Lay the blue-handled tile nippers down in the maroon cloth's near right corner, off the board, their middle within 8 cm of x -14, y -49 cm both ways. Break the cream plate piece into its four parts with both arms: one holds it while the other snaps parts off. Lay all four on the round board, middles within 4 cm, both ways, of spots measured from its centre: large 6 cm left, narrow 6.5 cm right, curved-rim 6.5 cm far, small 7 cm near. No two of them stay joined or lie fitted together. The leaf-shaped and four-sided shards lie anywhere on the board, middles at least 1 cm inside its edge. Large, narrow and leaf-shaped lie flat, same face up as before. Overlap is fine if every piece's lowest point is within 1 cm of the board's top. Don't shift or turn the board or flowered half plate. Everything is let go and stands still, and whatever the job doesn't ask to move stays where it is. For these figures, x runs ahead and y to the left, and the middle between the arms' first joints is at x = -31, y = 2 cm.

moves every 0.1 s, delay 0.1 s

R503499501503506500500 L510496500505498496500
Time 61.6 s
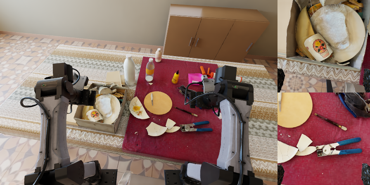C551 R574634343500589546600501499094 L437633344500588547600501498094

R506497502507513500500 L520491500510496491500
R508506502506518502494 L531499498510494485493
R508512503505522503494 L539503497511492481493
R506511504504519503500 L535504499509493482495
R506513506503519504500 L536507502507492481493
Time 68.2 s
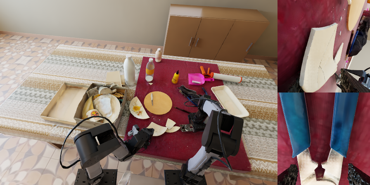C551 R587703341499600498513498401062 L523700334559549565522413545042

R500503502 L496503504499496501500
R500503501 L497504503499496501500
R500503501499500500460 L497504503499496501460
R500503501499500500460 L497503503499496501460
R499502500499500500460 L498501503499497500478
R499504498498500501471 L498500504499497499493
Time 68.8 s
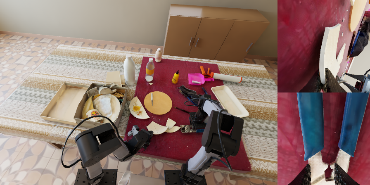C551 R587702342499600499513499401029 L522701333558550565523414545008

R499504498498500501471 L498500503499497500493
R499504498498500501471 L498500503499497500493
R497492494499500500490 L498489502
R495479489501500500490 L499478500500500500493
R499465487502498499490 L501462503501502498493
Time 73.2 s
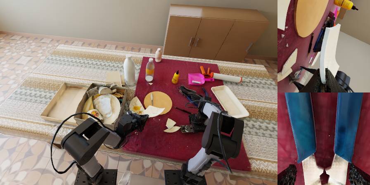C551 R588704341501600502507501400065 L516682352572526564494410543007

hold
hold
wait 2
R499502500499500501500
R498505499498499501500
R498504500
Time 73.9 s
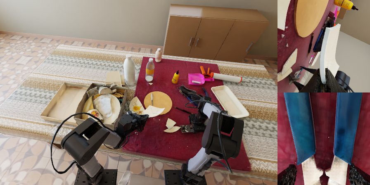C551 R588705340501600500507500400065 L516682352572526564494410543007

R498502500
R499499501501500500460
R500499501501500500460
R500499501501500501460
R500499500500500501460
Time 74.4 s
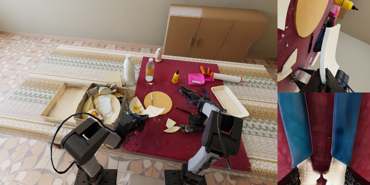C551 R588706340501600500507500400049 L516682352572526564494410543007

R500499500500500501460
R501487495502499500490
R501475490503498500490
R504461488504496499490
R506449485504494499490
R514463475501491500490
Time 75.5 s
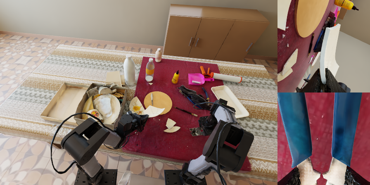C551 R598696330502600502517502401049 L516682352572526564494410543007

R522495465499487501490
R528496469500488499490
R530497476501486498490
R534497481502486497490
R529497488503488497490
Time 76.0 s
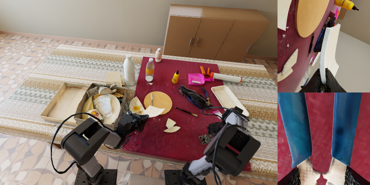C551 R611696319503600502526501403049 L516682352572526564494410543007

R531498487502489496490
R535498486503489496490
R536498486503491496490
R523509489502494497490
R508518495502495499490
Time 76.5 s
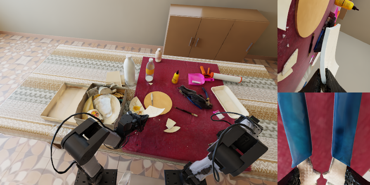C551 R621697311504600502531500405049 L516682352572526564494410543007

R500523497501496501490
R493524494499497504490
R491521494498498506490
R493514496499499505490
R494512497499499504490
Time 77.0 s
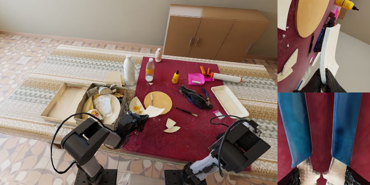C551 R620704310501600499533499406049 L516682352572526564494410543007

R494512496499499504490
R494510497499499504490
R495508497500499503490
R495506497500499503490
R495504499500499502490
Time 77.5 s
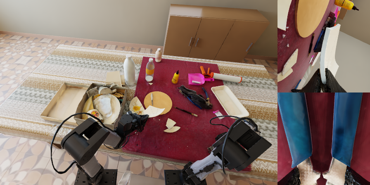C551 R621706311500600499533499406049 L516682352572526564494410543007

R497502501
R498501503501499501490
R500499504
R501498505502500500490
R501498505
R501498505
R501498505
R501498505
R501498505
R501498505
R501498504
R501498503
R500499502
hold
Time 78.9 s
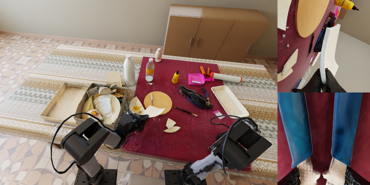C551 R622705311501600500533499406049 L516682352572526564494410543007

hold
hold
hold
R499500500500500500517
R500500500500500500517
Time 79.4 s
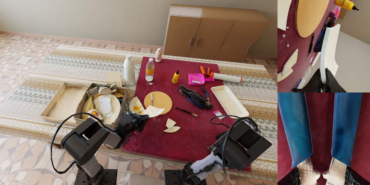C551 R621705312500600500533500406049 L516682352572526564494410543007

R500499500500500500516
hold
R500494500501500498500
R502489501502500496500
R501479501503500496500
R501469500503500495500
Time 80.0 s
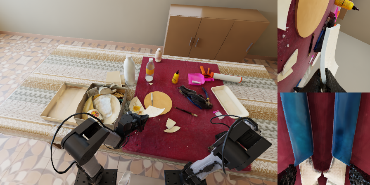C551 R622704312502600501533501406065 L516682352572526564494410543007

R493460505505499498500
R483455508506497502500
R470455510508496506500
R461456510509495509500
R452470508510494513496
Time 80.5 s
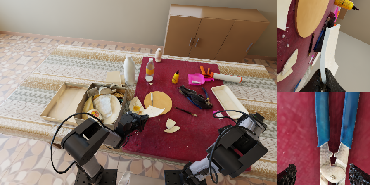C551 R620688318505599512537510408065 L516682352572526564494410543007

R447484508510494515500
R443495508510493516500
R444497514512493515500
R446496518514494514500
R456493519514496511500
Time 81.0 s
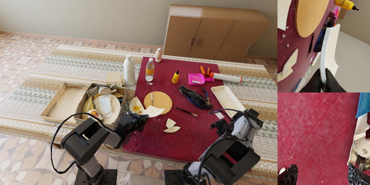C551 R603682325491596528544529415062 L516682352572526564494410543007

R457492518514496511494
R456492518514495511494
R456493517514494511500
R456492519515493511500
R457491520515493511500
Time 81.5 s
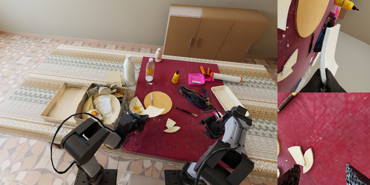C551 R587679332477589540545546424056 L516682352572526564494410543007

R459491520515493511500
R458490520516493511493
R458489520516493511493
R459488520516493510500
R460487521517493511500
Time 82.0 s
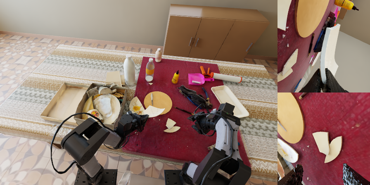C551 R571675340462578550546563437050 L516682352572526564494410543007

R460487522517493511500
R461486521517493511500
R460485523518493510494
R460484523518493510494
R463484522518493510500
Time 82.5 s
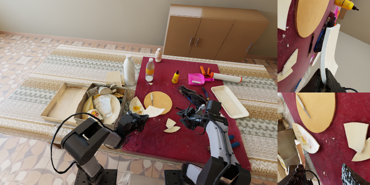C551 R555672347448564556544577453044 L516682352572526564494410543007

R465490522516493510500
R469495520514494510500
R471498518511494509500
R479500515509495507500
R484503510507496506500
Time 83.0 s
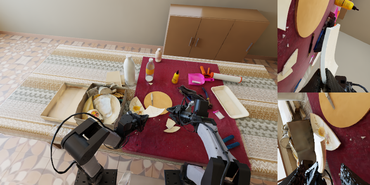C551 R542671353437552557539585465044 L516682352572526564494410543007

R488506505505496504500
R490509502503496503500
R492509501503497503500
R494507499503498502500
R496504499503498502500
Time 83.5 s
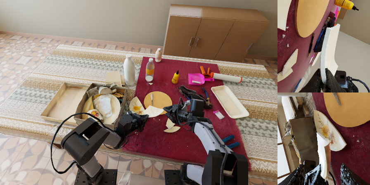C551 R539674354434550556536587466044 L516682352572526564494410543007

R500503501504499500500
R503504502504500498500
R506505502504501497500
R508506503504502496500
R509506503504502496500
R507506503504501496500
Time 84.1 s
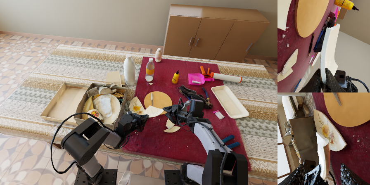C551 R539674354434550557536587466044 L516682352572526564494410543007

R506506503504501496500
R506506502504501496500
R506505502504501496500
R506505502504501497500
R505505502504501497500
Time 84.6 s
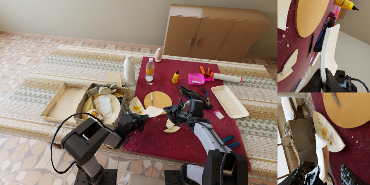C551 R540674355435550557538587467044 L516682352572526564494410543007

R504503502503500498500
R502501502
R502499501
hold
hold
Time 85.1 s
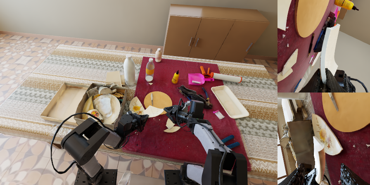C551 R541675355436550559540587470044 L516682352572526564494410543007

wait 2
R499499507500501499500
R499498515500502496500
R493501517499500497500
R487500518499498497500
R483498515500497499500
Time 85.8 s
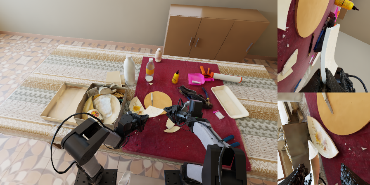C551 R540679357438554557542584467044 L516682352572526564494410543007

R484497513500497500500
R490493511
R494490511
R493491504501499502500
R489495497499497504500
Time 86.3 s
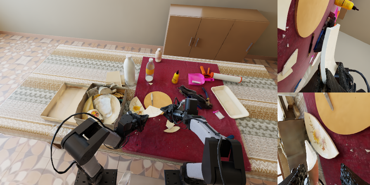C551 R537681359436555554544584467044 L516682352572526564494410543007

R489496497499497504460
R490496497499498504460
R491496497499498504477
R494498497497499503493 L500497501
R494498497498499503493 L500497501
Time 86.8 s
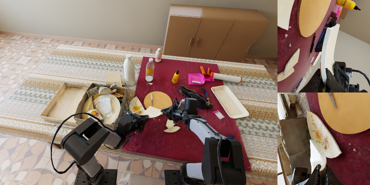C551 R536680359435554554543584468007 L516683351572528564495411544007

R493498497498499503493 L500497501
R496499490495498495493 L500497501
R499500483493496486493 L500497501
R502500482492496479493 L500497501
R504500482492495475493 L500497501
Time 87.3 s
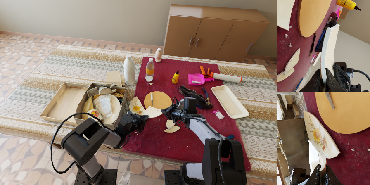C551 R536680359440560553550580466007 L516683351572527563495411544007

R505501482491495473493 L500498501
R506502482491495472493
R506508482489494472493
R506514482487492473493
R510509486490492485493
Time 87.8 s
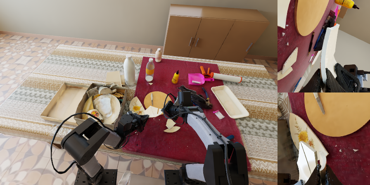C551 R537678358459577549572560465007 L516682351572526564494410543007

R515503491493493496493
R515502505497498503493
R511498525502502505493 L501502498
R504495541507504506493 L501501499
R501490542510504505493
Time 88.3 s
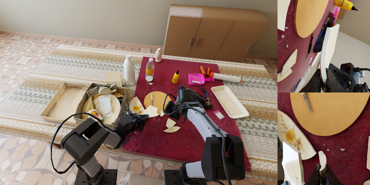C551 R540682360458580542573557464007 L516682352572526565494410543007

R502488548511505505493
R503489552510506506493 L501502499
R503492559510507506493 L501502499
R504491547509506505493 L500503498
R504491547509506505493 L500503498
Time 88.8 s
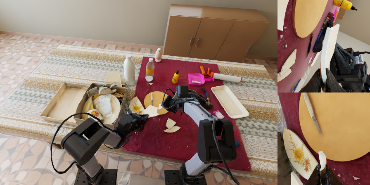C551 R539685375456575549568564463007 L516682352572526565494410543007

R504491549509506506493 L500503499
R504494556508507507493 L500503499
R504497557508507507493 L500503499
R505497557508507507493 L500503498
R505496556509507507493 L500503498
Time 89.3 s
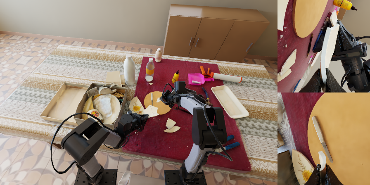C551 R538688391454570554561570462007 L516682352572526565494410543007

R501499555508507507493 L500503499
R498502554507506506494 L500503499
R495504549506505506493 L500502499
R496510534502503503493 L500502499
R497513519499502502494 L500502499
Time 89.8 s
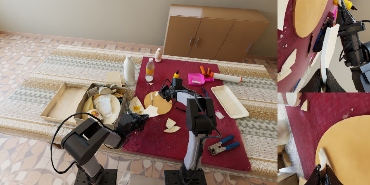C551 R538694407453565559554574460007 L516682352572526565494410543007

R497514510497500501493 L500502499
R497514507496500500494 L500502499
R498510507497500500494 L499502499
R498509505497500500493 L499502499
R499510504497500500494 L499502499
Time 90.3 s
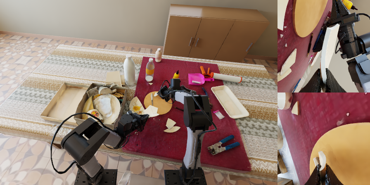C551 R537699408453567557553573458007 L516682352572526564494410543007

R500508503 L499502499
R500506503 L499502499
R500503503 L499502499
R501501506499501499494 L500502499
R503500508501501498494 L500502499
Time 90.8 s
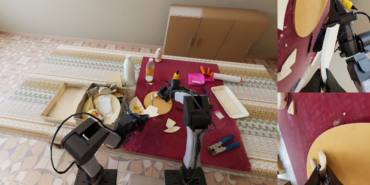C551 R537701409453568557553573457007 L516682352572526564494410543007

R505499509502502497494 L500502499
R506500509502503496494 L499502500
R507499510503503496494 L499502500
R506499510503503496494 L499502500
R505499509503503497494
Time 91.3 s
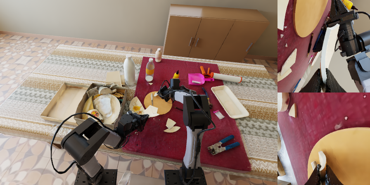C551 R537701409454568557553573457007 L516682352572526564494410543007

R505499509503502497494
R505499509503502497494
R504498509503502497494
R504498508503502498494
R503498506
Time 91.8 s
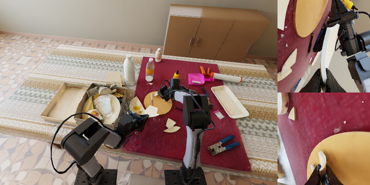C551 R538701411456568559554572457007 L516682352572526564494410543007

R501498504
R501499502
hold
hold
hold
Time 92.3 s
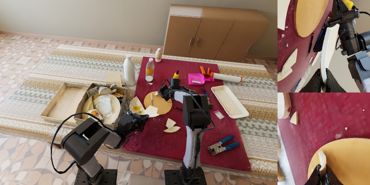C551 R539700412457567560554573458007 L516682352572526564494410543007

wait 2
R500500499499500500514
R500500499499500500510
R500500499499500500508
hold
R505495496
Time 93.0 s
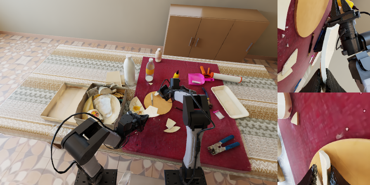C551 R539700412457567560554573458017 L516682352572526564494410543007

R511491494500502500500
R512486490
R511482486501502500500
R516467484506503500500
R520451484511504500500
R520447477513505501500
R517450471513505502500
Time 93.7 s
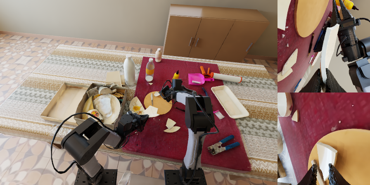C551 R542693407459565564553574459017 L516682352572526564494410543007

R513464472510504503500
R510474468507504504500
R509479463506504504500
R508482462505504504500
R507478462507504505500
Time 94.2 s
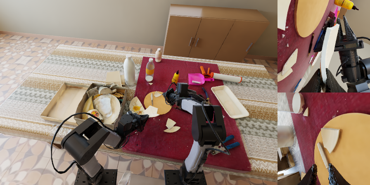C551 R545687393460561569550577461017 L516682352572526564494410543007

R507476462508504505500
R507480459506504505500
R506480458506504505500
R506481457506504506500
R505485457505504506500
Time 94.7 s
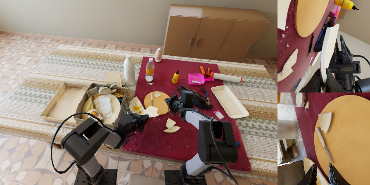C551 R546682378461556574545581462017 L516682352572526564494410543007

R504491456502505505500
R501497455500506503500
R500502456497506502500
R496502454497508503508
R492503452497508504508
